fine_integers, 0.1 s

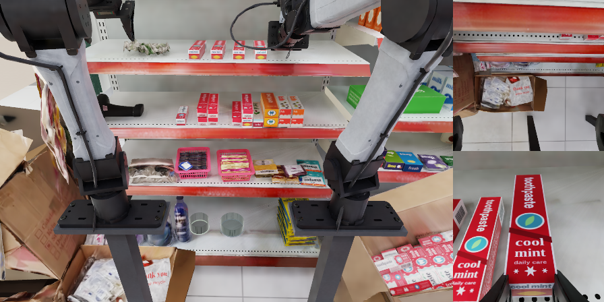R 422 -150 264, 94 -2 -34, -3 -100 -1, 33. L 275 277 305, 44 -2 -90, 2 -100 3, 98. Camera -411 -5 414, 85 2 -52, 2 -100 -1
42189,-14988,26407,25581,-401,18036,3257,27545,27686,30470,30333,419,7066,9820

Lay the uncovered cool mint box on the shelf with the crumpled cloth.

42201,-14799,23666,25921,21,17636,2596,27543,27683,30496,30330,415,7080,9820
